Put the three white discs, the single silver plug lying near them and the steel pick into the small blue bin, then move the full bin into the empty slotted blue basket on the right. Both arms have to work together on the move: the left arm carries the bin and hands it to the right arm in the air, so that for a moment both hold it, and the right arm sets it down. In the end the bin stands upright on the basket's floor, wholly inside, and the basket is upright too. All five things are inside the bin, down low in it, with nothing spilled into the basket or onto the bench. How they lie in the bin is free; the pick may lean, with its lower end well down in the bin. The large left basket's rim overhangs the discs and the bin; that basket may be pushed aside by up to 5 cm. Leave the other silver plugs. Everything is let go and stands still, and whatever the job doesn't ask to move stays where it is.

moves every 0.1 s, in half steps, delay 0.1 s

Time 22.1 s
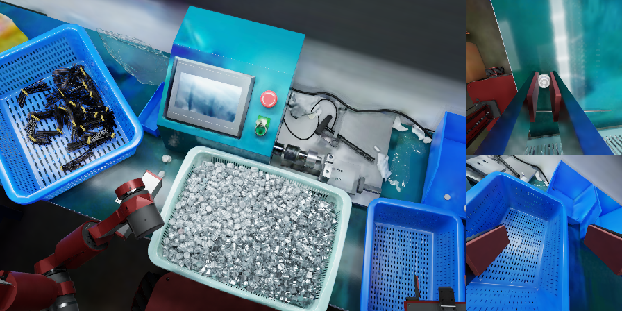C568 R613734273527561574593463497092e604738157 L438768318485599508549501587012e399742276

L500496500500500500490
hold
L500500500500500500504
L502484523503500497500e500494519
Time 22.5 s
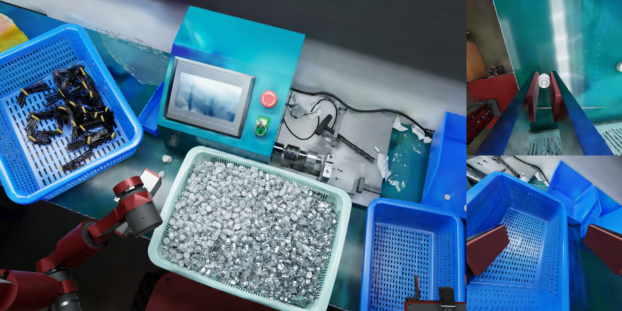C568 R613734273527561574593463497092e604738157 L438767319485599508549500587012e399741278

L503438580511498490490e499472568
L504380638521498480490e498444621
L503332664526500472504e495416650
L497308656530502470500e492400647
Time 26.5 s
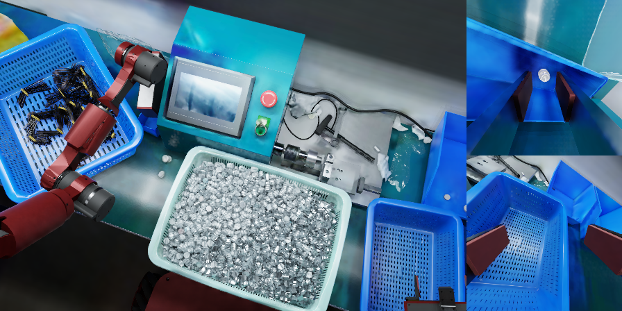C568 R613734273527561574593463497092e604738157 L451769404516597516509483598028e411708320

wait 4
L498496501e499498503
L496484501e494500502
L494470500503500503500e488502502
L492456496506500504500e481508500
L490446489508502504500e475510500
L489438481508504506500e468512501
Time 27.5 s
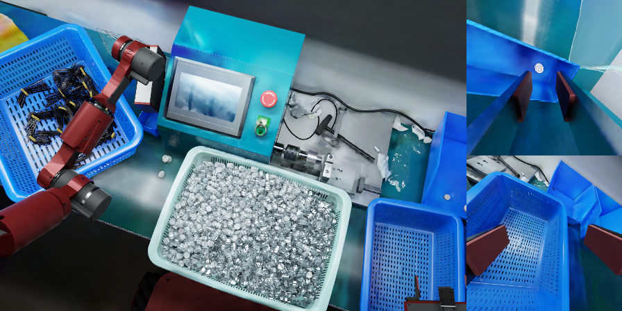C568 R613734273527561574593463497092e604738157 L451760404514597519510479597028e408708321

L489436470509504507500e467510503
L492434458509506507500e465510502
L491436444508508510500e463508503
L491440431508510510500e460508501
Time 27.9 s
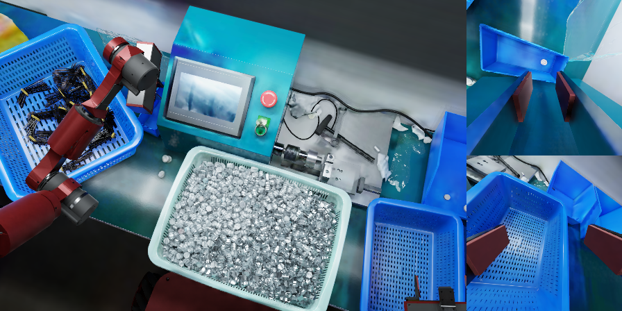C568 R613734273527561574593463497092e604738157 L449745396510596525515473595028e401711321

L489446419508514510500e458510500
L483456409506514511500e457510498
L479458404506516511500e459508498
L471468400505516513500e461508497
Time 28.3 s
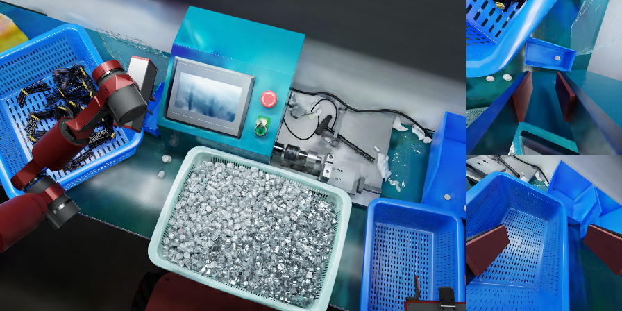C568 R613734273527561574593463497092e604738157 L446733378506595530526470592028e392712321

L466474402504516511500e463508496
L461482408504516511500e463506496
L457484413504516511500e467504497
L456488424501516510500e471504495
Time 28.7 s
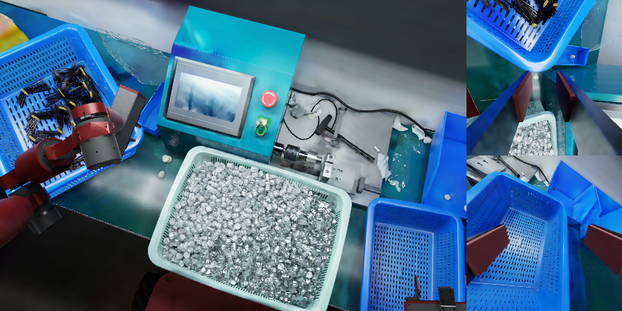C568 R613734273527561574593463497092e604738157 L438728357501594533539469587028e385714320

L460490435501512508500e475504496
L465492449500510506500e482502498
L473494465499508504500e484502497
L484498480e491500499
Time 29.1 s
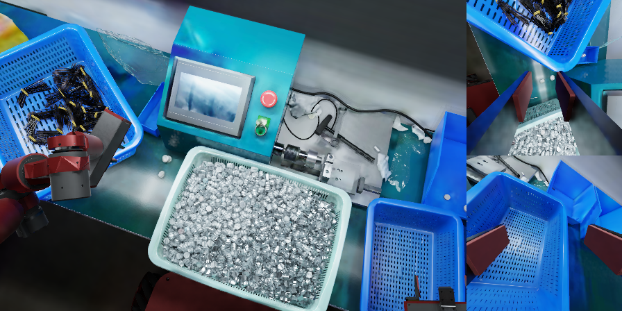C568 R613734273527561574593463497092e604738157 L430725343499594533549472582028e380714320

L495500493e497500499
hold
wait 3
L507508502500498500500e505506496
L526530508494490496500e521522480
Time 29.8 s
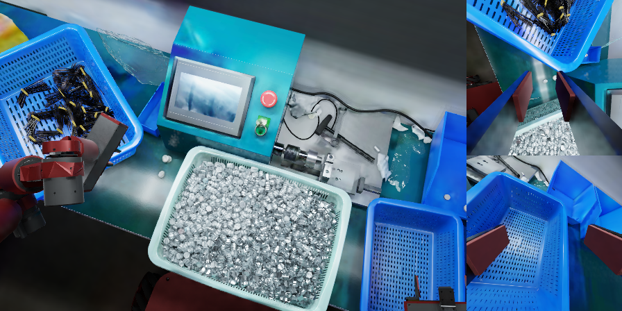C568 R613734273527561574593463497092e604738157 L429726342499594533549472582028e380716319

L546556511486480490500e539542461
L560582513481472488500e554554443
L563606510477468489500e562560429
L555620500474466492500e565558420
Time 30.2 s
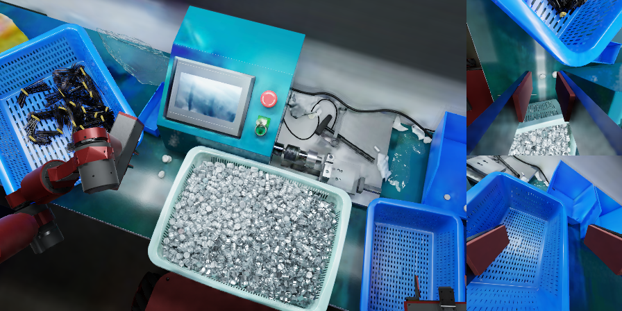C568 R613734273527561574593463497092e604738157 L439740345500597522532479592028e388724310

L546626486473468495500e564552416
L536620477475474496500e557542421
L524600471478482499500e543530436
L513562476485488501500e528516458
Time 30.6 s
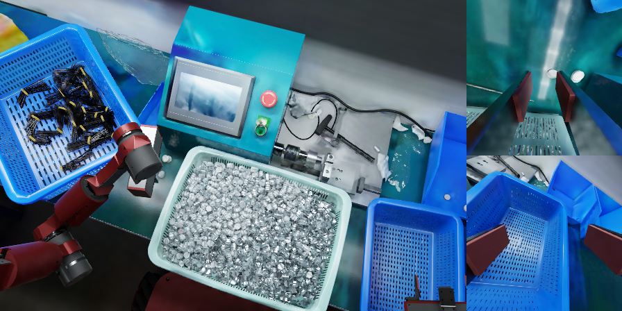C568 R613734273527561574593463497092e604738157 L448765343501600504511496599028e400733295

L505522490496496499500e509506484
hold
hold
hold
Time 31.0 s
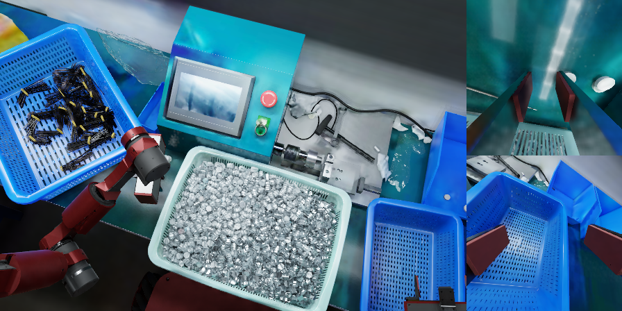C568 R613734273527561574593463497092e604738157 L449771340501600499508501600028e403735290

hold
L500500500500500500540
L500500500500500500540
L500500500500500500538
L500500500500500500523
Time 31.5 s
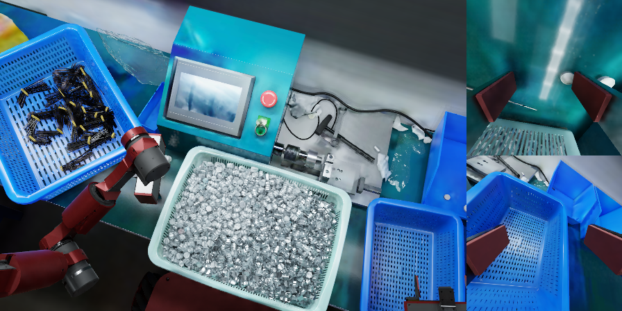C568 R613734273527561574593463497092e604738157 L449771340501600499508501600077e403735290

L500500500500500500505
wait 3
L500502500
L500504500
L501506502
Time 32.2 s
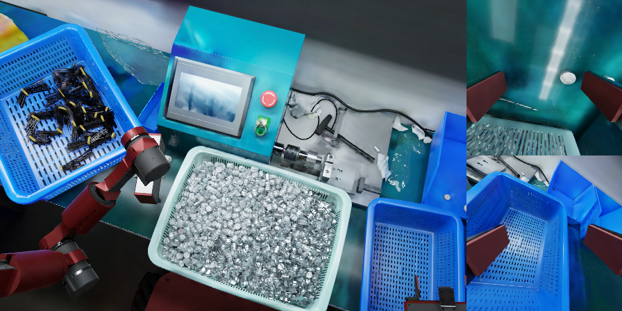C568 R613734273527561574593463497092e604738157 L449771340501600500508500600091e403735290

L501506502
L500504500
L500504500
L500506500
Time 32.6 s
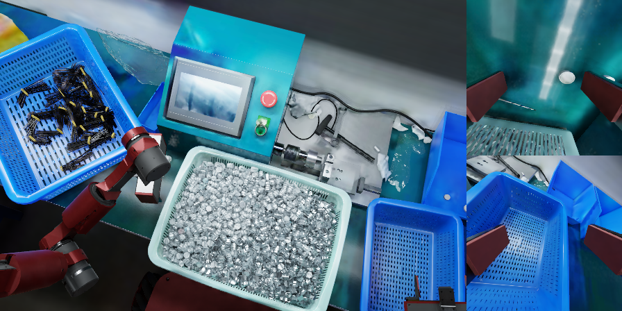C568 R613734273527561574593463497092e604738157 L450772341501600500508500600091e403735290

L501506502
L501504502
L500504500
L500504500
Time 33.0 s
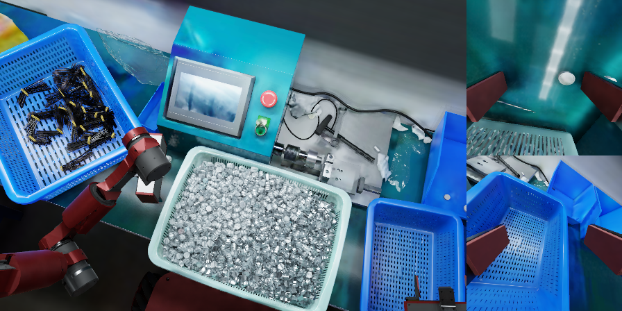C568 R613734273527561574593463497092e604738157 L450773341501600500508500600091e403736290

hold
hold
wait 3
L500508500
L499514498
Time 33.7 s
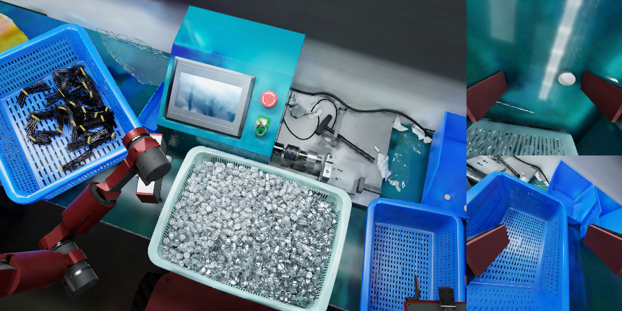C568 R613734273527561574593463497092e604738157 L450773341501600500508500600091e403736290

L499508498
L500504500
hold
L500502500500500500460
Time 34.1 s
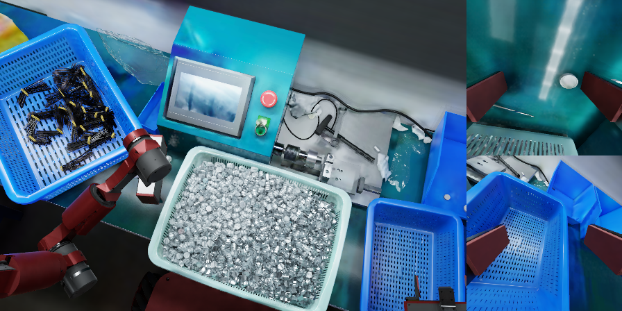C568 R613734273527561574593463497092e604738157 L450774341501600500508500600091e402736289

L500502500500500500460
L496500501501500502460
L500496500500500500460
L496496501501500502473
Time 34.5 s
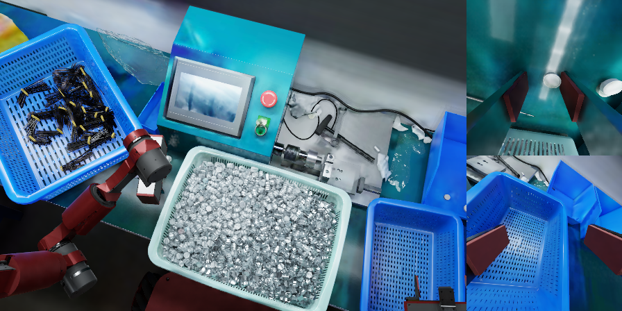C568 R613734273527561574593463497092e604738157 L450774341501600500508500600030e402736289

L499494498500500500489
L499498498500500500493
L500500500500500500493
L500500500500500500493
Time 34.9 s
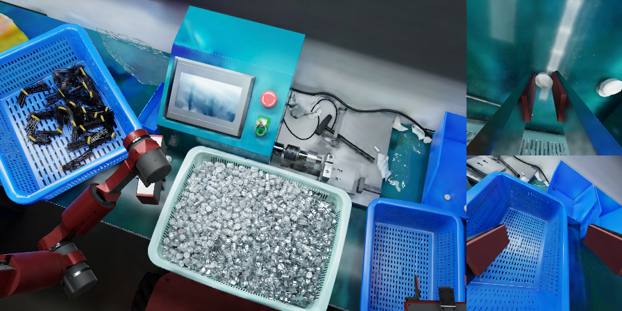C568 R613734273527561574593463497092e604738157 L450774340501600500508500600018e402736289

L500488500
L500476500
L500472500
L499472498
L499484498
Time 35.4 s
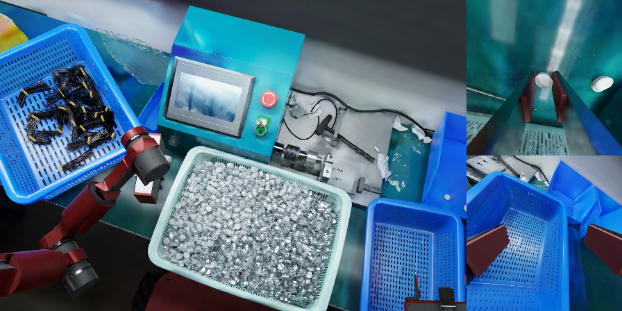C568 R613734273527561574593463497092e604738157 L449770340500600500509500600018e403735290

L502494499
hold
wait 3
L496486508502502499490e494496508
L488450521512510498490e478486533
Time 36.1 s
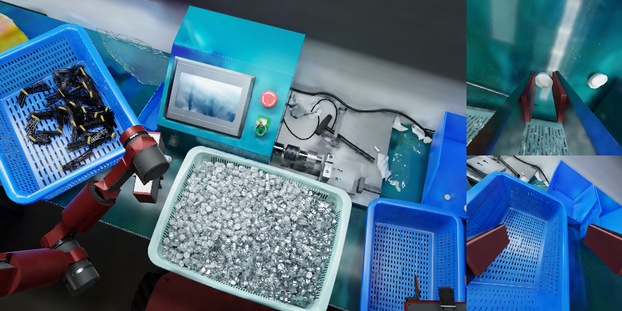C568 R613734273527561574593463497092e604738157 L449768340501600500509500600018e403734292

L478408533523520498490e459474559
L466378535528526501490e447458578
L454368527529532505490e438446588
L448372514530534506490e434440583
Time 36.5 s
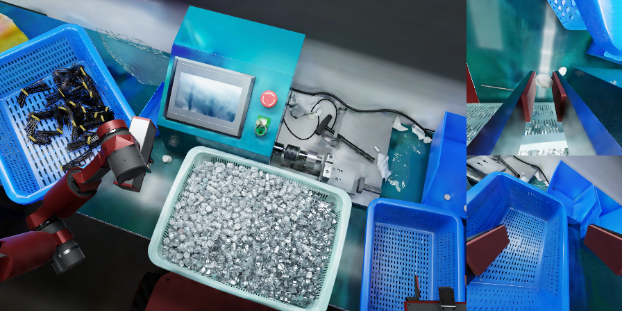C568 R613734273527561574593463497092e604738157 L444747346503599516525484596018e395728304

L444390505526532508490e438440571
L451418498520526508490e449448554
L467450497513516506490e467466533
L487480500505506502490e488486513
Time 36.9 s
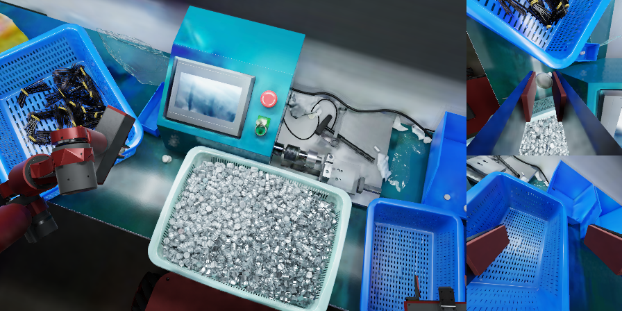C568 R613734273527561574593463497092e604738157 L433726346503595532545470584018e383717317

L498496501
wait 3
L501502504e502500499
L510504516499496498490e507498502
L521506531499492496490e511498502
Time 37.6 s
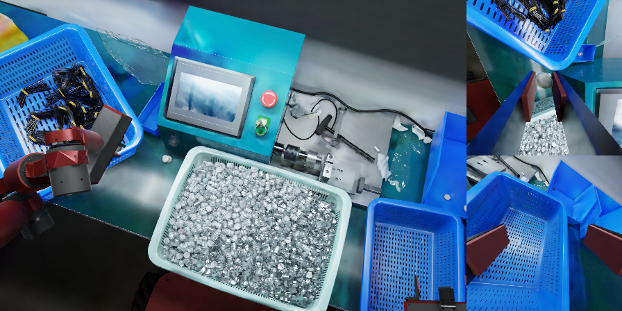C568 R613734273527561574593463497092e604738157 L433725347503594533546469583018e382716319

L529508547499492496490e518496504
L535512562498490494490e523496505
L537516574497486491490e527496503
L536522585497484491490e529494503
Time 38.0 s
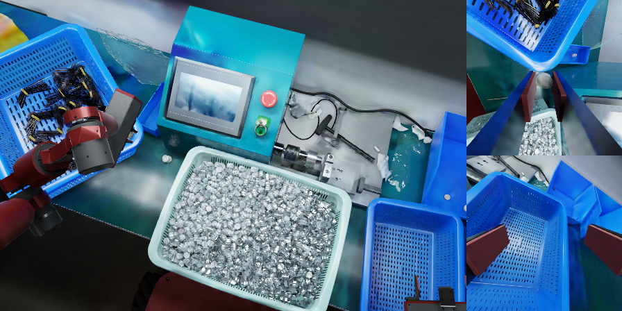C568 R613734273527561574593463497092e604738157 L439727358504595532539469587018e386715319

L533526592495484491490e533492503
L528534596494486489490e535492504
L523540596494486489490e537492502
L517548591492484490490e539490503
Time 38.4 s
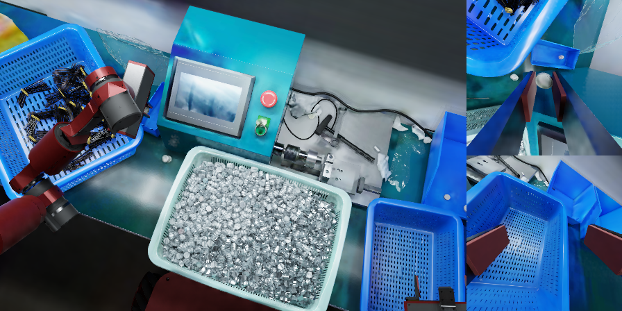C568 R613734273527561574593463497092e604738157 L446734379507596529526470592018e393713320

L515554584492486490490e541490502
L511562574493488492490e540490501
L509566561491490493490e538490499
L508568548491494493490e536488500
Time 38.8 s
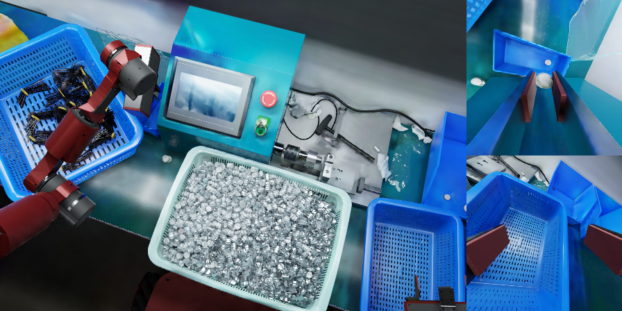C568 R613734273527561574593463497092e604738157 L448747396511597524515475596018e402711320

L510570535491494493490e532490499
L510568522492496494490e529490498
L511558513492498496490e527492497
L510548505494498496490e521492499
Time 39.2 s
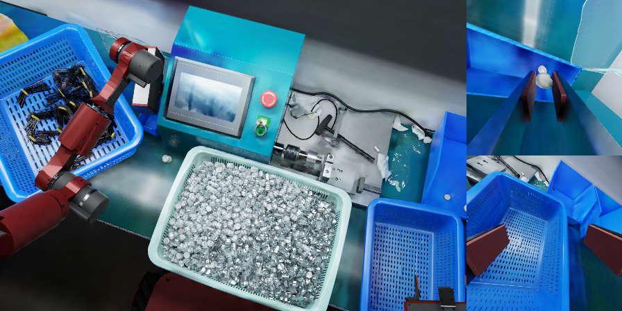C568 R613734273527561574593463497092e604738157 L450762403514597518510481598018e408709320

L509534501497500497490e514496497
L504520501e509496501
L503508501e504496501
hold
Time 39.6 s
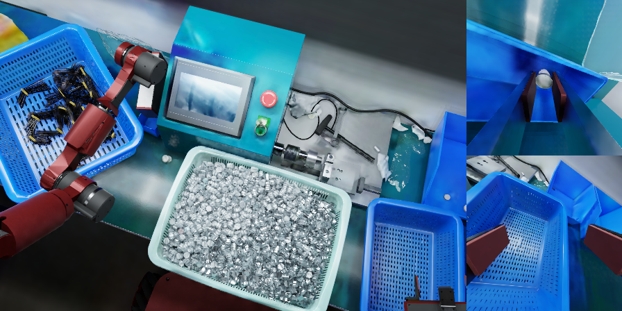C568 R613734273527561574593463497092e604738157 L451769404516598516510483598018e411708320

hold
hold
hold
L500500500499500498514
L500500500499500498513
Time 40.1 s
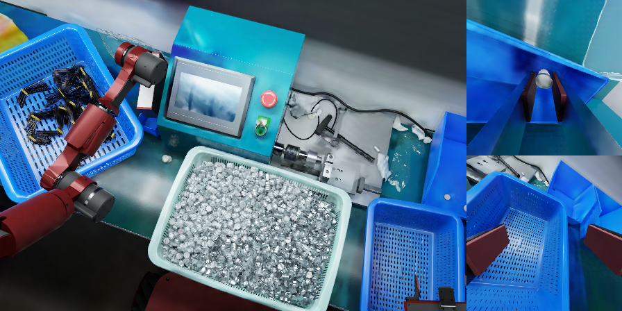C568 R613734273527561574593463497092e604738157 L451769404516598516510483598023e411708320

hold
hold
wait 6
L501496504503502501500e502500499
L500484513512510504500e503510490
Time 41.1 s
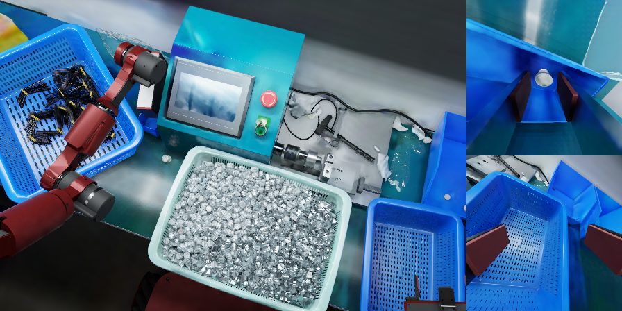C568 R613734273527561574593463497092e604738157 L451769404516597516510483598031e411709320

L500468523524518508500e502522480
L499454528534522511500e502534470
L495436529543526513500e503542461
L492420524546528516500e501544455
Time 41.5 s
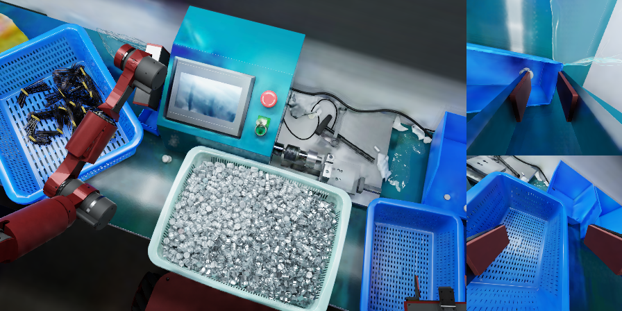C568 R613734273527561574593463497092e604738157 L451759410514593534526463589031e412713316

L484410516547524519500e503544454
L477400508547520519500e502542453
L470400498545516518500e502540451
L464406489540512518500e500536453
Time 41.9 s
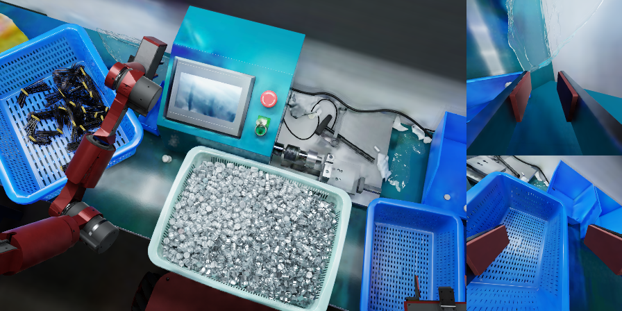C568 R613734273527561574593463497092e604738157 L447737414510576564547440565031e412722306

L464420483531508517500e501528461
L468440482523504511500e500520470
L479466488513500506500e500512481
L492490494e500504494
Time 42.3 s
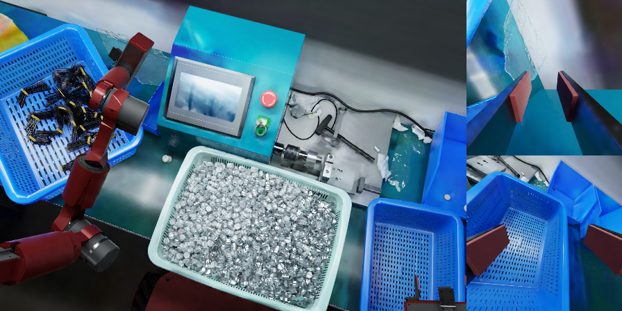C568 R613734273527561574593463497092e604738157 L440721411507562578557433548031e412727299

hold
hold
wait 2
L499504498503502501500e495506493
L494512489508506510500e484522474
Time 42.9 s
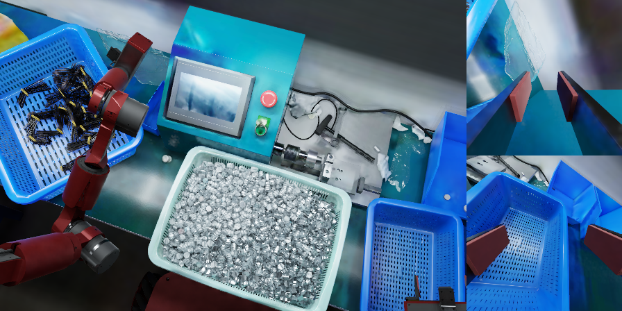C568 R613734273527561574593463497092e604738157 L440720410507561579557433547031e412729297

L489524474516512520500e471538449
L487534458520518527500e456552422
L487538439525524534500e444558401
L492536418528528539500e434558379
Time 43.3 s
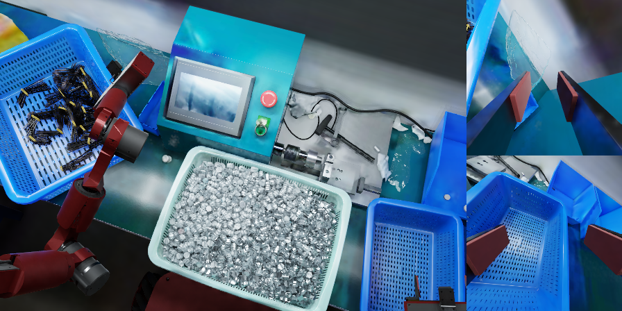C568 R613734273527561574593463497092e604738157 L438725403507550586572438531031e405737284

L501530400529532541500e428550366
L506524384529534541500e423540353
L511510373530534538500e422524351
L514502366529534534500e425510353
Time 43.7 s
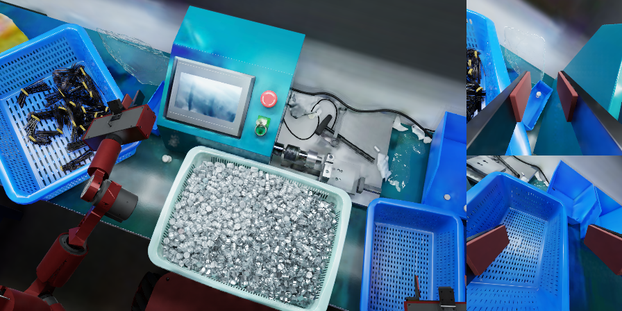C568 R613734273527561574593463497092e604738157 L438728381516532593592460498031e390746257

L516494369526532531500e431496363
L511486382522528526500e439486381
L509482399517522519500e449480403
L506486421514516514500e461482427
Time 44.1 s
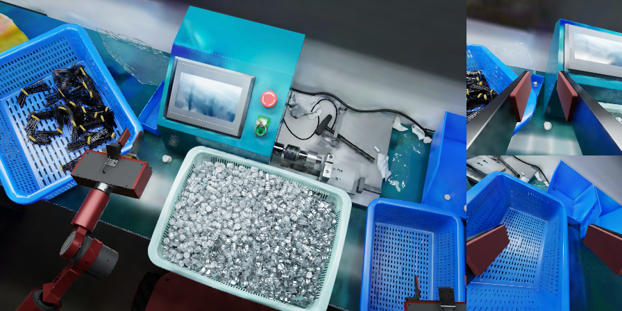C568 R613734273527561574593463497092e604738157 L441725355532519593594484471031e376745230

L503490454507508508500e478488457
L500500483e492496484
hold
hold
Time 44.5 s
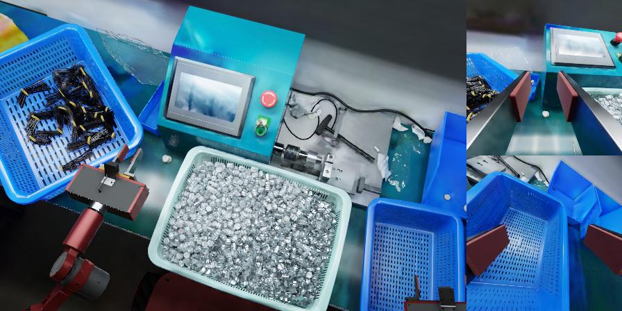C568 R613734273527561574593463497092e604738157 L442724346536516592593490465031e372743220

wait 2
L501520504499500503500e504498492
L505574507495498510500e522494471
L504636505491498516500e545488448
L497674492484498516500e557484438
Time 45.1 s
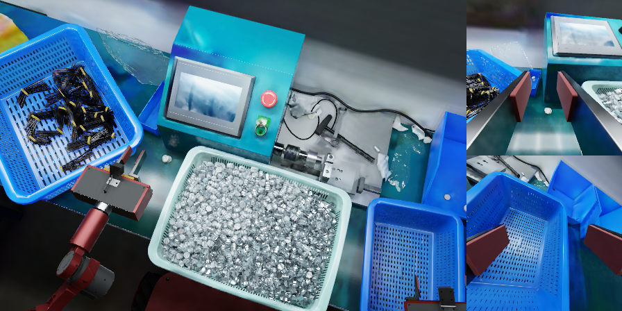C568 R613734273527561574593463497092e604738157 L443735348535520592594495466031e375742217

L491668480481498513500e555482445
L493616479486500507500e540486463
L497544491494500502500e516494486
L499508498
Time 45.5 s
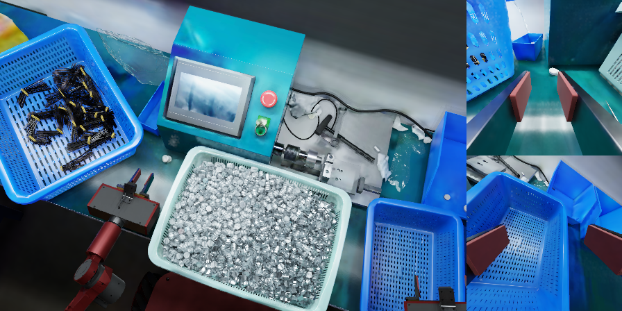C568 R613734273527561574593463497092e604738157 L441764345532532589594499466031e384739208

hold
hold
hold
L516508516e500510525
L547518556497500499500e497530582
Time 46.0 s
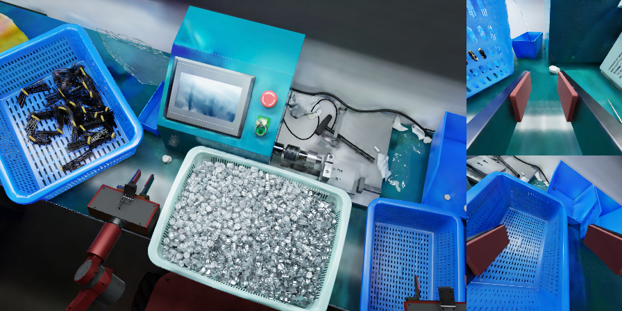C568 R613734273527561574593463497092e604738157 L442765345532533589594499467031e384740210

L563516588e496538627
L546506577503500503500e497526605
L518498534e500510547
L505496509
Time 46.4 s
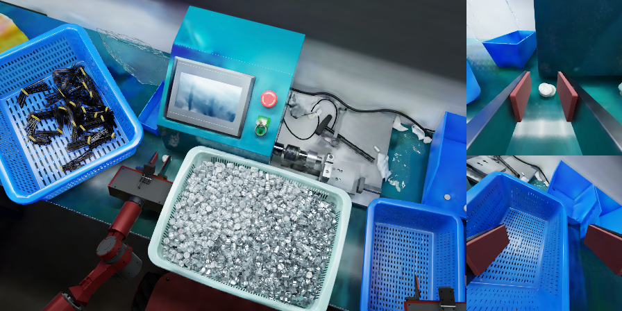C568 R613734273527561574593463497092e604738157 L452767359532532589594499467031e384745227

hold
hold
hold
L501508502
L502514506
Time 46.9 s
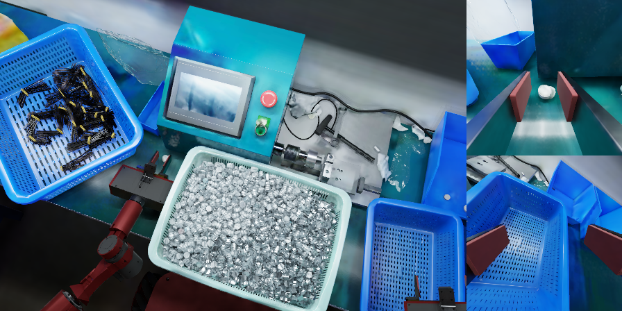C568 R613734273527561574593463497092e604738157 L452768359532532589594500467031e384746228

L502512506
L501506504
L501502504500500500495
L501504504500500500495
